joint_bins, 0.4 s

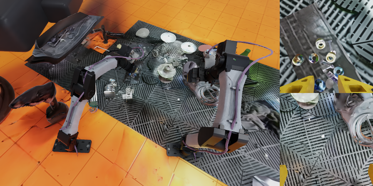R joints -12 77 98 -85 -7 -12, 271 -345 298, 45 3 -89, 3 -100 -2, 94. L joints -28 137 119 -37 5 7, 523 10 76, 46 -35 -81, -61 -79 -1, 27. Camera -173 -49 848, 54 0 -84, 3 -100 2

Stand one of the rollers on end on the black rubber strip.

128 128 128 128 128 128 255 128 145 152 120 131 134 71
